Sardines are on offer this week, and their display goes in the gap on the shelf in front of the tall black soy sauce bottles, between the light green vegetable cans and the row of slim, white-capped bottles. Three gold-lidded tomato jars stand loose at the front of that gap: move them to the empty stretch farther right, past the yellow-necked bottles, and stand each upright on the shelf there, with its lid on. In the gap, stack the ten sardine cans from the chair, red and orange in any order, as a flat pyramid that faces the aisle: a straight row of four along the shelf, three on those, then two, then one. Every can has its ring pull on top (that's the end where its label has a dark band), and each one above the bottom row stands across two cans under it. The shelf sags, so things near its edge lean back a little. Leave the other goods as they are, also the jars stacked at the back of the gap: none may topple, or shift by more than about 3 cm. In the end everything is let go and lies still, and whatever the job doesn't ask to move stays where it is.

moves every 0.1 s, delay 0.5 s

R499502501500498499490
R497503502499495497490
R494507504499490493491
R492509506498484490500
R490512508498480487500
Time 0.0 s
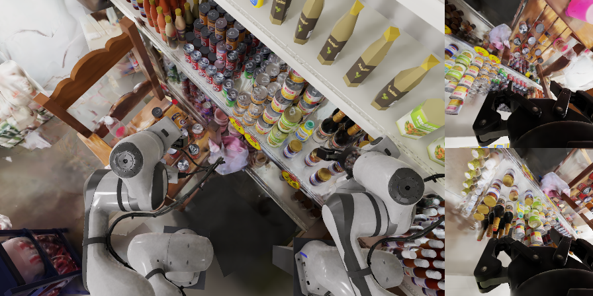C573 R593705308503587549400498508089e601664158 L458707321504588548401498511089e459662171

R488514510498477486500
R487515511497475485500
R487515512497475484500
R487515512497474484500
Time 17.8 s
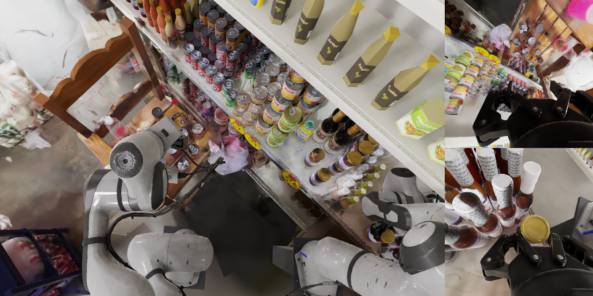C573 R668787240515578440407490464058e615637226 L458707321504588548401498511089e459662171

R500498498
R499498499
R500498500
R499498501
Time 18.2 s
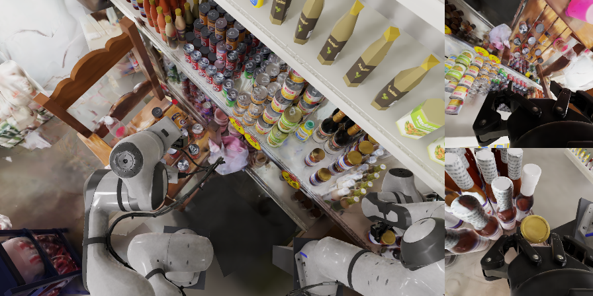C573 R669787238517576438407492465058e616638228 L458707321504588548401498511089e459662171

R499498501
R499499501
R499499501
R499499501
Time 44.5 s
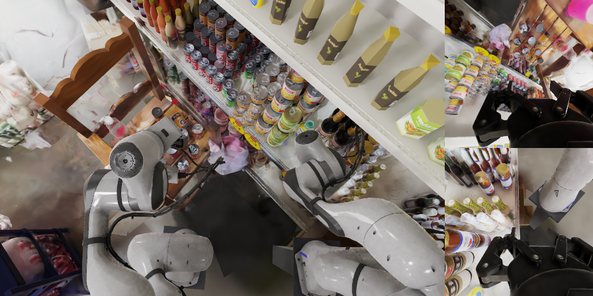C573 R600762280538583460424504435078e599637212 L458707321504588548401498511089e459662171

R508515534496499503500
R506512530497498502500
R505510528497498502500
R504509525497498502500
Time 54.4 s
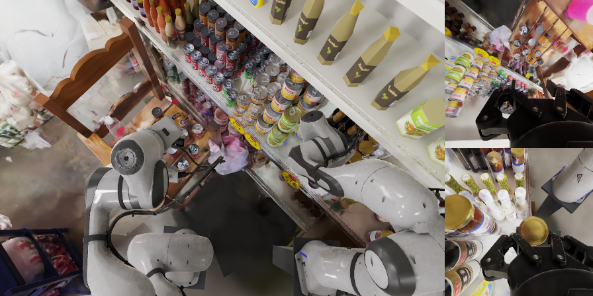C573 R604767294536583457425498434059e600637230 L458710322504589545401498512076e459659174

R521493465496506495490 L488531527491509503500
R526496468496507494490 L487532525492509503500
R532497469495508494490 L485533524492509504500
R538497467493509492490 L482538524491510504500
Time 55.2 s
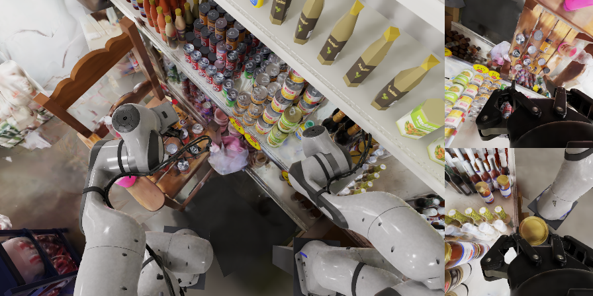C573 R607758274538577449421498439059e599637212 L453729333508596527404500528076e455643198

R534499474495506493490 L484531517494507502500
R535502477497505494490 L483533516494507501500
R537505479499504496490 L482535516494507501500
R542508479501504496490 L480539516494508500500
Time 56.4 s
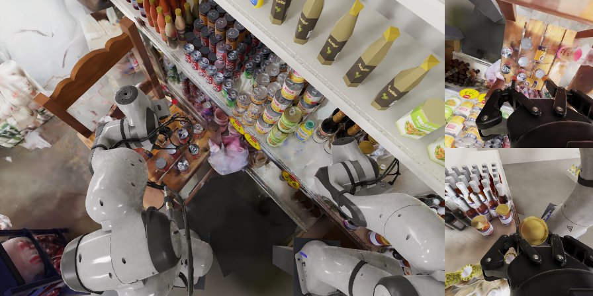C573 R633761256535565433411500453059e601636212 L438759343505600505411503545076e456637237

R530515494509497504490 L481532512496505500500
R528517494509497504490 L479534512496505500500
R527519495509496504490 L477536512496506500500
R530522495510496504490 L474540513495506501500
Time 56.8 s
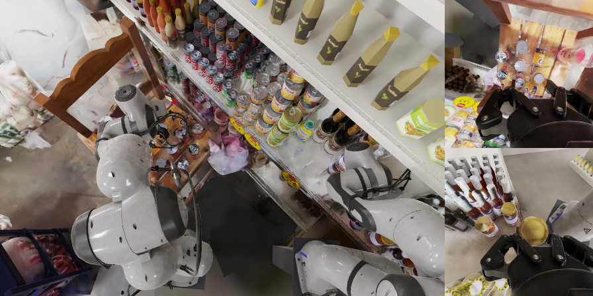C573 R642766255533571437411501454059e602637211 L433769345505600499413504549076e458639250

R523518495508497504490 L479533511496505501500
R516521495506497503490 L480536512496505500500
R510524497504497502490 L482538512496505500500
R507527499503497502490 L481540512496505499500
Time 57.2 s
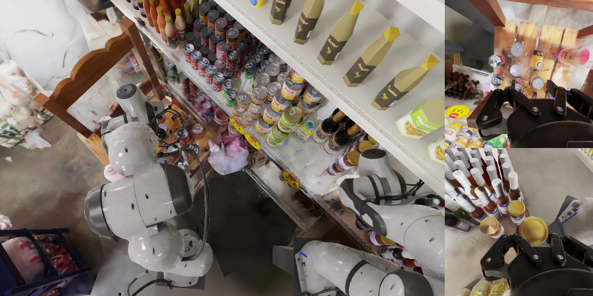C573 R652771254530577444411501454059e603637210 L428780348504600493415507553076e461644264

R505524498502497501490 L483534510497505499500
R504521498 L488533509498504499500
R503518499 L492529508
R502515499 L496526507
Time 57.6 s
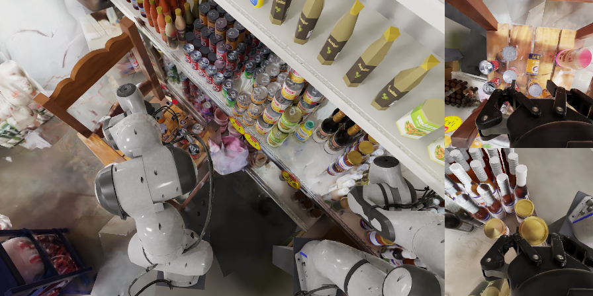C573 R658775253528581449411502454059e604637210 L423789349502599488417508556076e461649274

R502513500 L497522506
R503511500 L497518505
R503510500 L497514504
R503509500 L498512504
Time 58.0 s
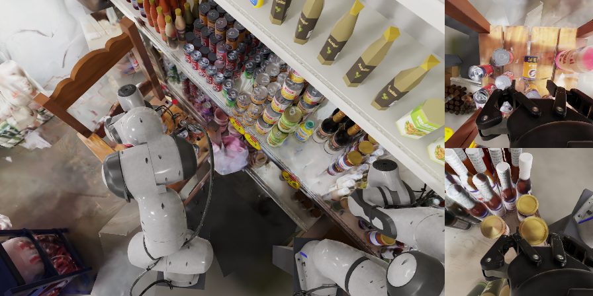C573 R659781253528582450412501452059e606636215 L418799351500599484419510558076e461656283

R503508500 L498511503
R503508500 L499511503
R504508501 L499511503
R504507501 L499509503
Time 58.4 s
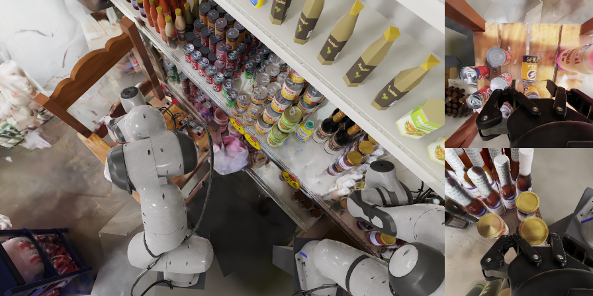C573 R658784253528582450413501451059e608636219 L417806352500599483420510559077e460660288

R504506501 L499506503
R503504501 L499503503
R503504501 L499501503
R502503500 L499501503
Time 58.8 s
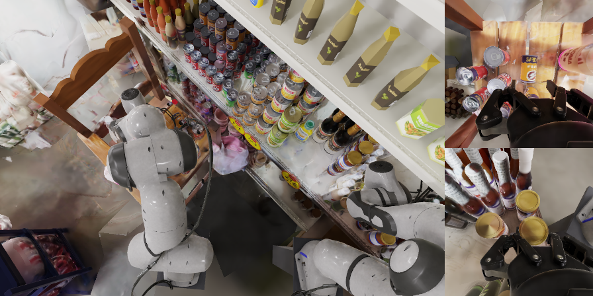C573 R658785253528582450413501451059e609636221 L417808352500599483420510559076e460662290

R501502499
R499501499
R498501499
R498500499
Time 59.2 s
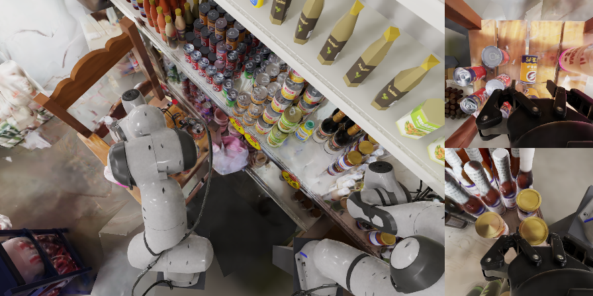C573 R659786253529582451413501451059e609636222 L417810352500599483420510559077e460663291

R498500499
R498500499
hold
hold
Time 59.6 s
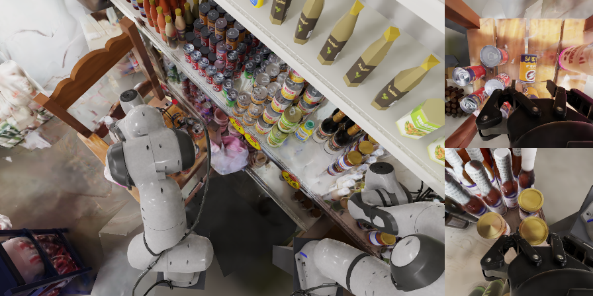C573 R660786253529582452413502451059e609636222 L416810353502599484420511559077e459663291

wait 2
R500499500500500500520 L501510499499501501500
R500499500500500500520 L501520498499502501500
R498492503500500500520 L502534497499503501500
R497484505500500500512 L502545497500504500500
R496485504 L500537498500503500500
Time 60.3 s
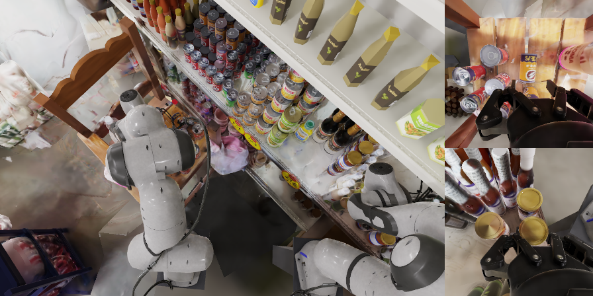C573 R659787253529583451413502451059e609636222 L417810353502599484420511560077e459663291

R492473506 L498535498
R488464508 L498531498
R488469507498500503500 L499521500
R486464509498499503500 L499520500
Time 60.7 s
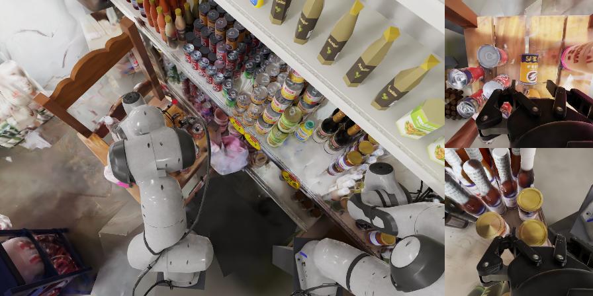C573 R660786253529583452413503451077e609636221 L417815352501599484421510561077e459665293

R484460509497499503500 L499518500
R485467507497499503500 L500514500
R474471502495498502500 L500509500
R463476495491498501500 L500504501
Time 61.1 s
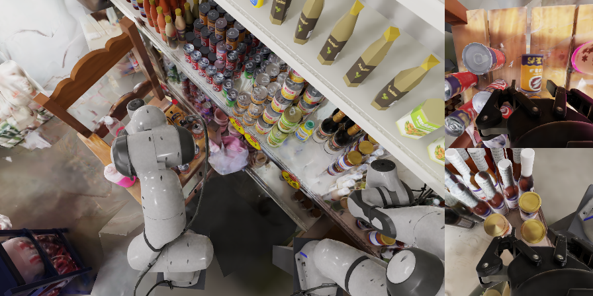C573 R659779256531583453412505452078e605636214 L418827350500599484422510562077e457672298

R460481492490498501500 L500501502
R454485489489499500500
R451489485488500499500
R450492483488500498500
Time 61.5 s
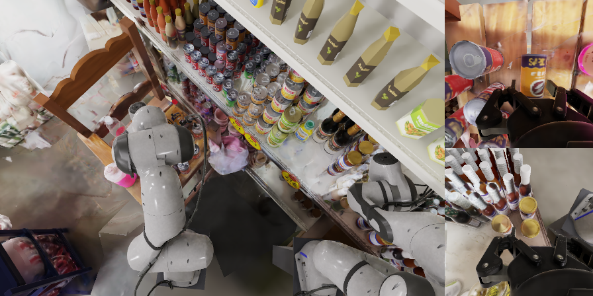C573 R657769258532582452412506452078e601637206 L417832350500599484422510562077e456675300

R447493488489498498500
R446493494491497499500
R447492498492496499500
R449492508495495501500
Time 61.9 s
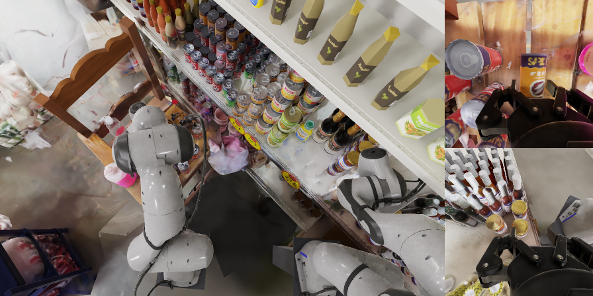C573 R648764257534577446413504450078e599638202 L417832350500599484423510562077e456676300

R451491518497493503500
R454490523499493504500
R454490528500493505500
R454491530500492505500e507496520
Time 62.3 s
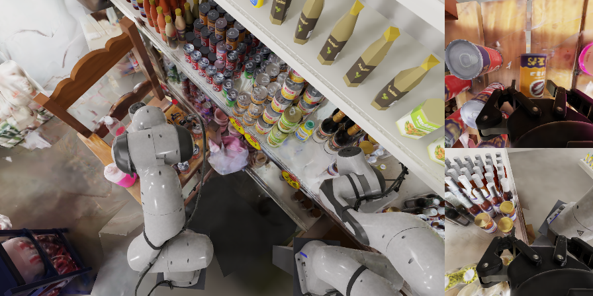C573 R635763254539571441415503447078e599638201 L417832350500599484423510563077e456676300

R455492530500492506500
R454493529500491506500 L500500499500501500460
R452493529500490506500 L500500499500501500460
R452494528500489506500 L500500499500501500460
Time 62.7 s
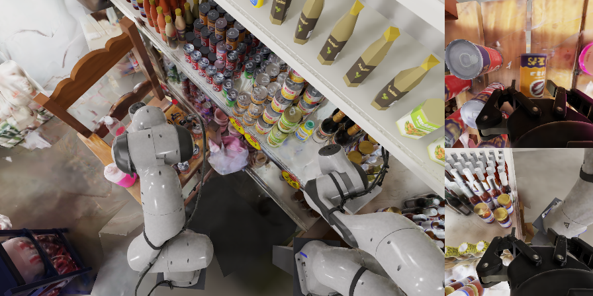C573 R623761259543572446420503440078e599638201 L417832350500599484423510563077e456676300

R449493526500485507511 L500500499500500500460
R447492523501481508511 L500500499500500500460
R456495516499484508509 L500500499500500500460
R456493511500482508500 L500494499500500500460
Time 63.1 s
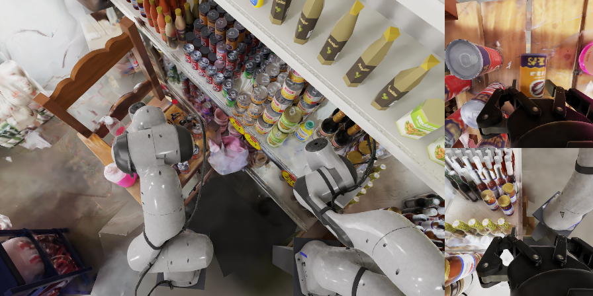C573 R612757270547577456427504431078e601638202 L417832350500599484423510563062e456676300

R455491508500479508500 L500488499
R451488507501475509500 L500477499
R448485506502473509500 L500465499
R448484505502472509500 L500455498
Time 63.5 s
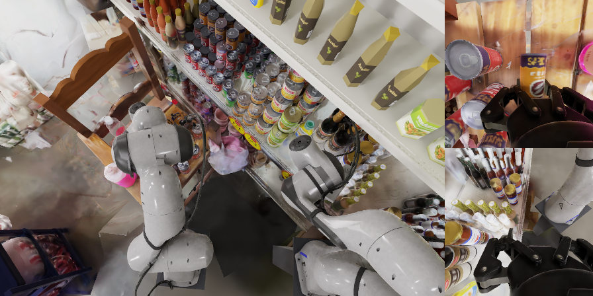C573 R601754277551580467439506421089e601638203 L417832350500599484423511563056e456676300

R449484505502472509500 L500448495
R450485505502471509500 L501457493
R450485505502471509500 L501469491
R450485505502471508500 L502481490497501501490
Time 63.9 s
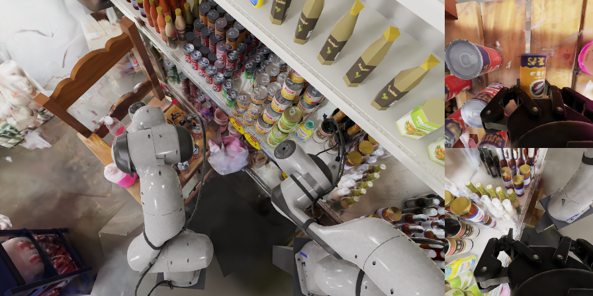C573 R590751281553582481456507410089e603639200 L417831351501599485423510563056e456674299

R451485506502471507500 L501488489497501502490
R451485508502471506500 L500490491497501502490
R452485510502470506500 L499490492497501502490
R452484512502470505500 L500490495
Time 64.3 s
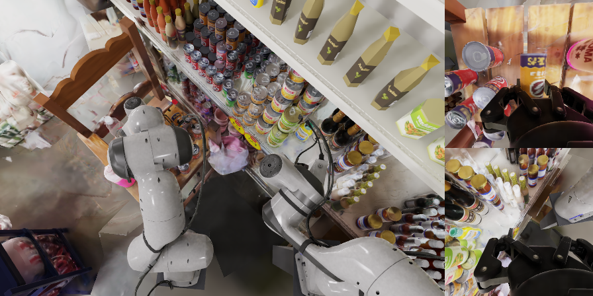C573 R579746284552585498478511403089e606640194 L417822353502599486423510563056e456670296

R453484512502470505500 L500491497
R453484513503470505500 L501494498
R453485513503470504500 L500498499
R453485514503470504500
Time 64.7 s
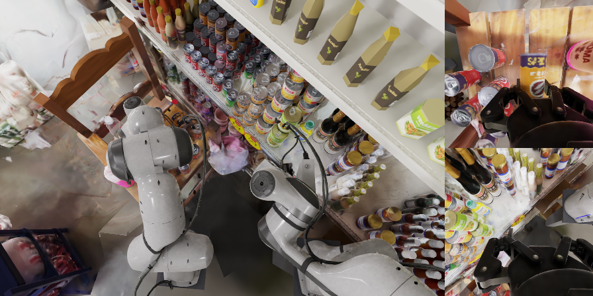C573 R565741287544588518507517402089e610642189 L417820351501599485424511564056e457667294

R453485514502470504500
R455486514502471504500 L499502501
R459487512501474504500 L499502501
R465490510500478503500 L499502501
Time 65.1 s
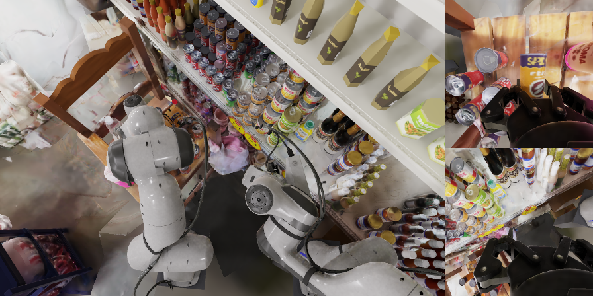C573 R554736291534588532529523407089e613643188 L417817350501599484424511564056e457666293

R471498509500482502500 L499502501
R476504509499486501500 L499502501
R480509509498488501500 L499502501
R483513508497490500500 L499502501
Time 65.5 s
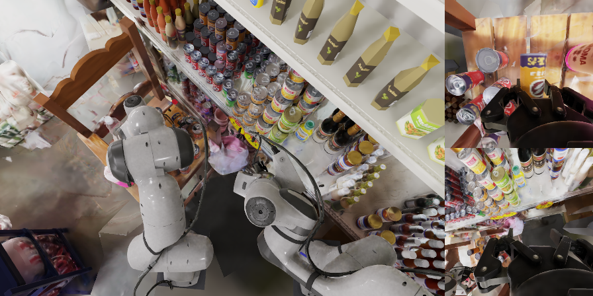C573 R542731296520587545551530420089e615643188 L418817350501599484423511563056e457666293

R484515507497491500500 L499502501
R485515506497492500500 L499502501
R486515506497492500500 L499502501
R487514507497492501500 L499501502
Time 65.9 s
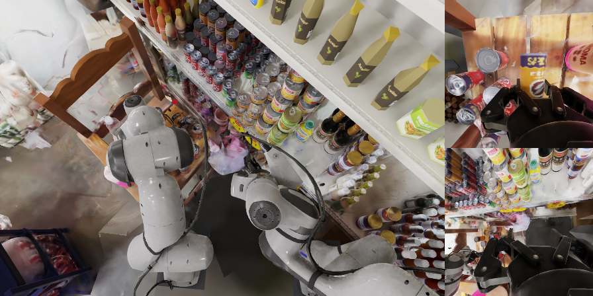C573 R536728299511585551562534429089e616643189 L418817350501599484423511563056e457666293

R489512506497493500500 L499501502
R491511504497495500500 L499501502
R492510502497496500500 L499500502
R493509501497496500500 L499500502
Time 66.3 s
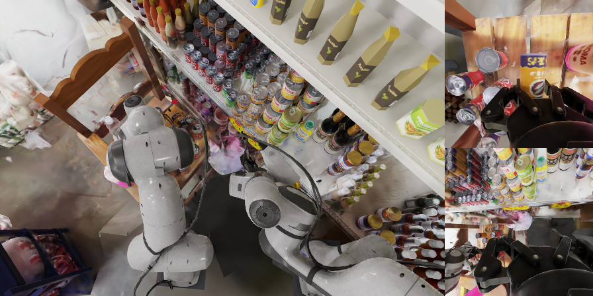C573 R533729301508585552565535433089e614642191 L418817350501599483423511563056e457666293

R493508501497496500500 L499500502
R494508501497496500500
R495508501497497500500
R496506500497498500500
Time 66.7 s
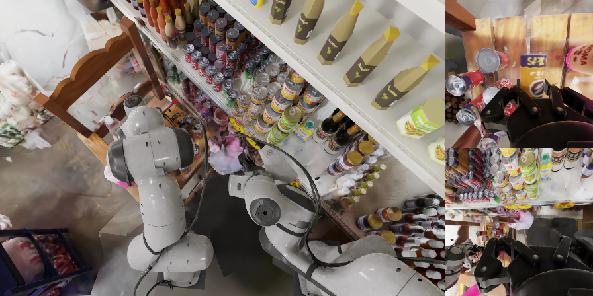C573 R532730303506585553567536435089e614641193 L418818350501599483423511563056e457666293

R496504499
R496500498
R496498498
R497497498
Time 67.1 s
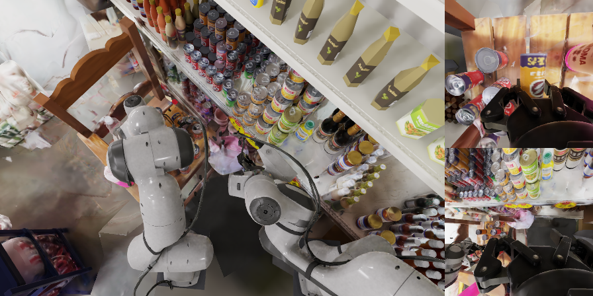C573 R531731303505585552569535436089e613641194 L417817350500599484423511563056e457666293

R498497498
R500499499
hold
R502500499
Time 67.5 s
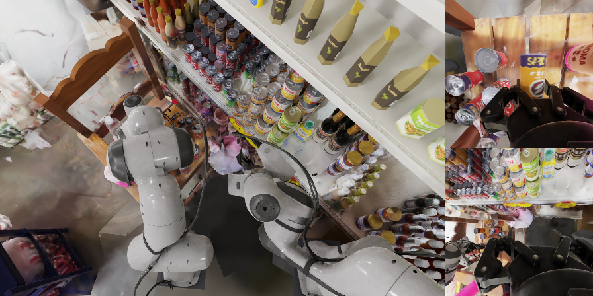C573 R531733304504586551570534437089e612640195 L417818350500599483423511563056e457666293

R502500499
hold
R502500499
R502500499
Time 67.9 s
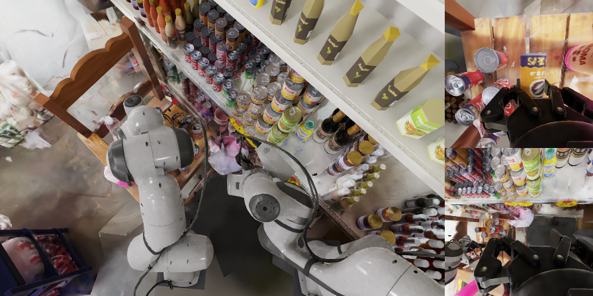C573 R530732303503586550570534437089e613640195 L417818350500599484423511563056e457666293

R502500499
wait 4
L507494498498496499490
L513487496495493498490
L523477492491487497490
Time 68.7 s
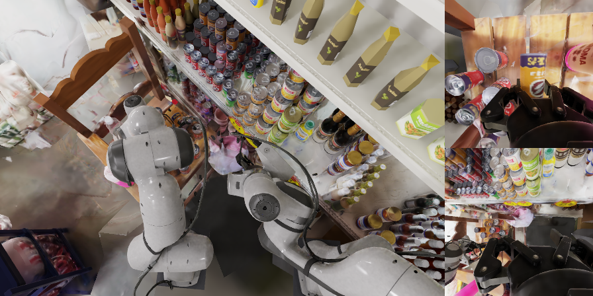C573 R530733303504587550570534437089e613640195 L417818350501599484423511563056e457666293

L532466489488483496490
L527469491490486497490
L528465489489485497490
L529463486487484497490
L523469486489486498490
L526466487488485498490
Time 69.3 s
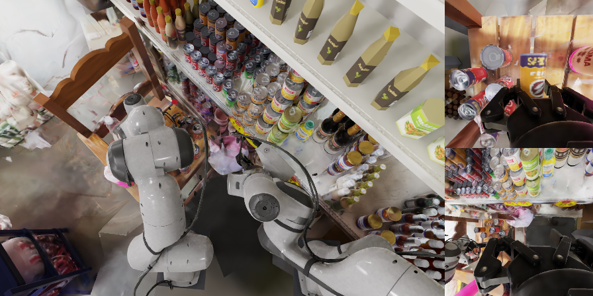C573 R530732303504587550570533437089e613640195 L420816349504598479419515557056e458665293

L530464486487483497490
L526469487489486497490
L529466488489484497490
L533463488488482496490
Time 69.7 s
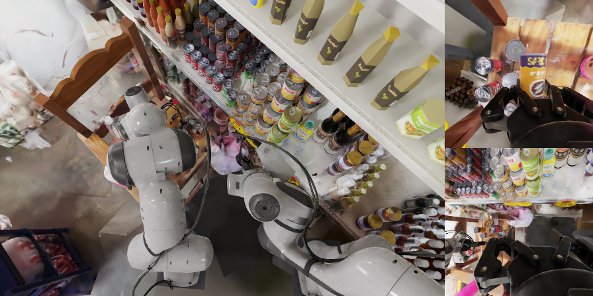C573 R530732303504587550570533437089e613640195 L429807347512594470412524541056e459662290

L530468490490484496490
L534466491490483495490
L537464490489481495490
L533469491490484495490
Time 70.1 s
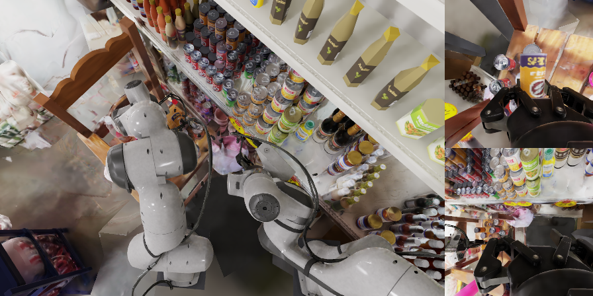C573 R530732303504586550570534437089e613640195 L435800344518591462408529528056e460660288

L535466491490483495490
L539464491488481494490
L534469492490484495490
L537467492490483494490
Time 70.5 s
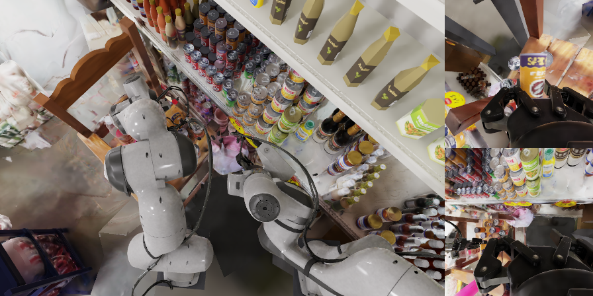C573 R530732303504586550570534437089e613640195 L442792341527585455406534508056e460658285

L541466490489481494490
L537471492491484494490
L540471490490483494490
L545471487489481494490
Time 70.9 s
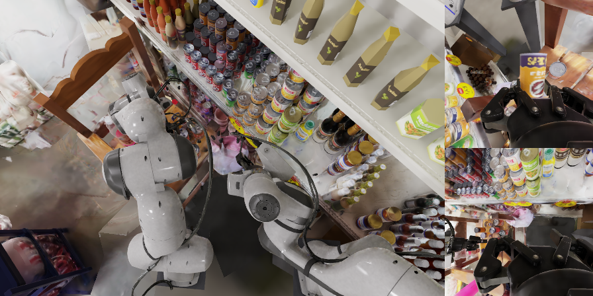C573 R530732303504586550570534437089e613640195 L449785338535580452407536493056e460656284

L540475488490484495490
L544475486490483494490
L548474484489481494490
L543477486491484494490
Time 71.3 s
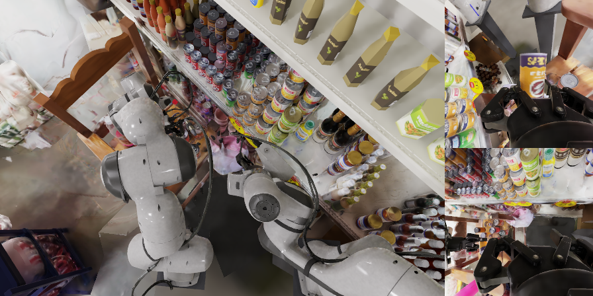C573 R530732303504586550570534437089e613640195 L456778336545574450411537476056e460654282

L546477484490483494490
L551477483489482493490
L546479485490484494490
L549479484490483494490
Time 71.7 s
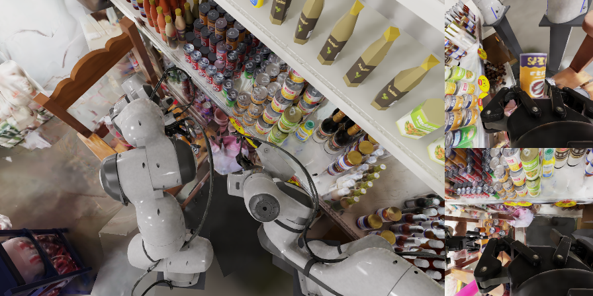C573 R530732303504586550570534437089e613640195 L466773333555567450417536457056e461652279

L551479483489481494490
L546480485491483494490
L548480484490482494490
L551481484490481494490
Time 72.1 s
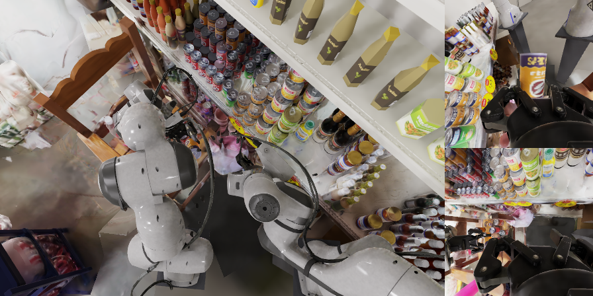C573 R530732303504586550570534437089e613640195 L475770330563561452425534443056e461651277

L545483487492483495490
L547483486491482495490
L549482486490481496490
L543483489491482496490
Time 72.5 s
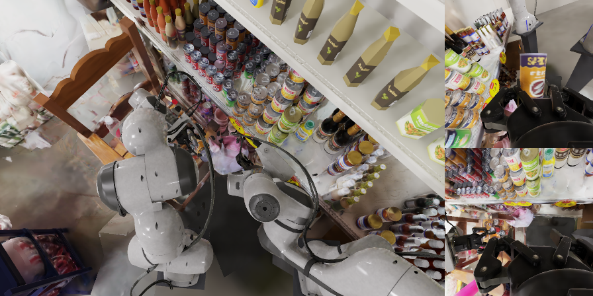C573 R530732303504586550570533437089e613640195 L486767325572553456435530430056e462648273

L545483487491482496490
L548482486490480496490
L542483488491482496490
L544482486491482496490
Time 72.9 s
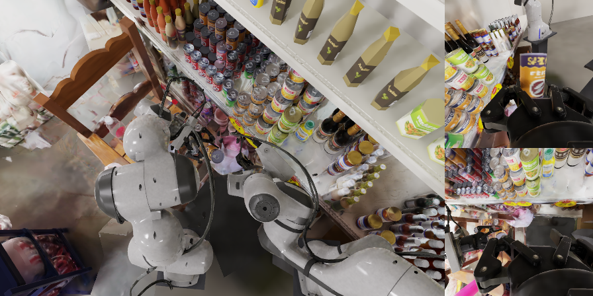C573 R530732303504586550570533437089e613640195 L497765321580546462447524419056e463646269

L546481486490481495490
L540483489491483496490
R500506504 L542483487490482496490
R501512508 L544482486489480496490
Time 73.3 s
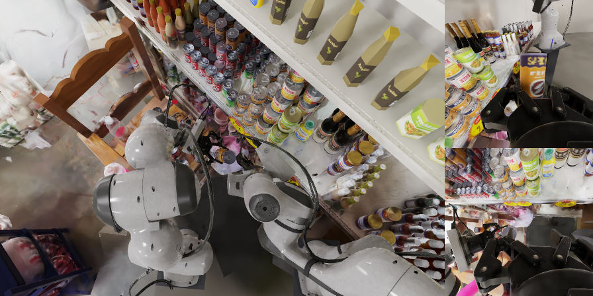C573 R530732303504586550570533437089e613640195 L508763318587540470461516409056e463643263

R500513509 L537483489491483496490
R499519514 L526485491495488497490
R497524519 L514487496498492498490
R496522518 L507489501499494499490
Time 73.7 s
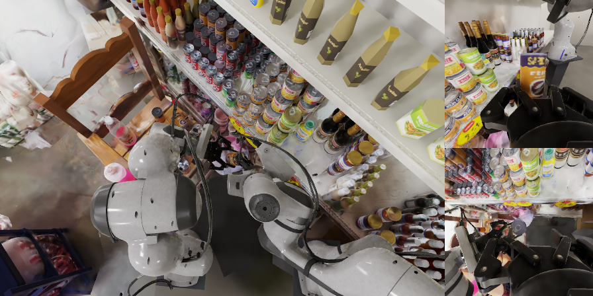C573 R530732303504586550570533437089e613640195 L520760314592534479475508404056e464641257

R496523518 L505490503499495499490
R495521517 L506491503499495499490
R494519516 L506491503500496498490
R494517515 L506492501500497499490
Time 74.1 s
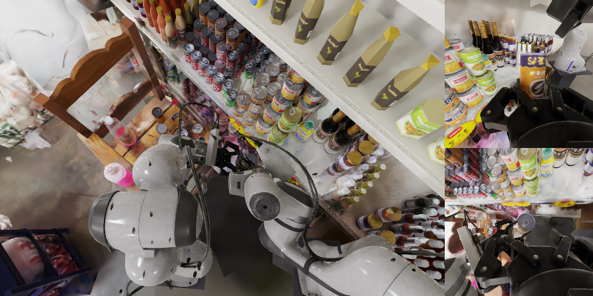C573 R532735303505587549570532436089e612640196 L529759310594531487487501401056e465639251

R494515514 L504494500
R494514513 L501497500
R494513512
R494513512
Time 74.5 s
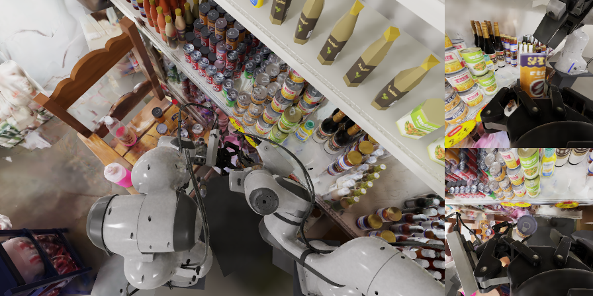C573 R532741307505587549570532436089e608639200 L529758311595531490489500401056e465638249

R494512511 L499501501
R494510510
R493507509
R493505508
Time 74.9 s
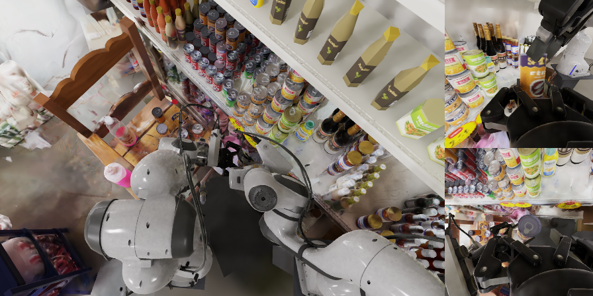C573 R533744309505587549570532436089e605638203 L531756310595530491491500400056e464638247

R493504507
R493504507
R493504507
R494504506
